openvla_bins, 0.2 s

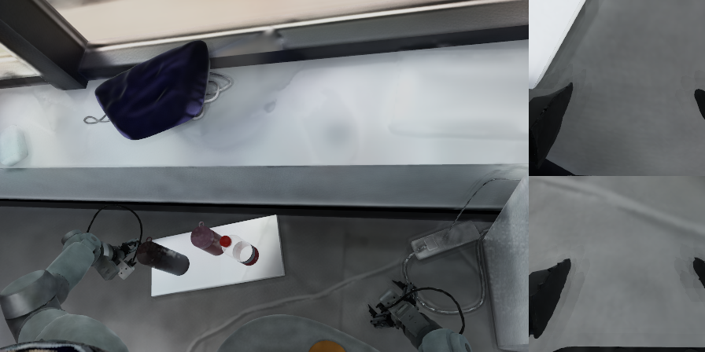R 324 326 1160, -19 -16 97, 73 -68 3, 92. L -449 285 1439, 20 25 95, -72 70 -4, 92. Camera 1260, -31 -37 -88

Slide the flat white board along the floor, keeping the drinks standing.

129 129 131 128 128 128 255 130 129 130 128 128 128 255
